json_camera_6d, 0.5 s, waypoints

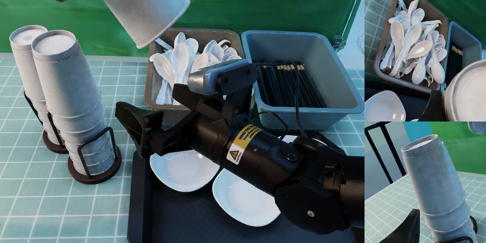R -36 -27 403, -76 -42 49, 63 -29 72, 99. L -79 -180 348, 36 -6 93, 78 -52 -34, 67. Camera 526, 2 -67 -74
{"right": {"position": [-0.036, -0.027, 0.403], "rotation": [0.159, -0.858, -0.488, 0.630, -0.292, 0.720], "gripper": 0.099}, "left": {"position": [-0.079, -0.180, 0.348], "rotation": [-0.509, -0.850, 0.138, 0.784, -0.523, -0.335], "gripper": 0.067}}

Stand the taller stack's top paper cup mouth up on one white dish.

{"right": {"position": [0.055, -0.056, 0.378], "rotation": [0.691, -0.723, -0.015, 0.400, 0.365, 0.840], "gripper": 0.100}, "left": {"position": [-0.010, -0.154, 0.389], "rotation": [-0.770, -0.462, 0.439, 0.385, -0.886, -0.257], "gripper": 0.065}}
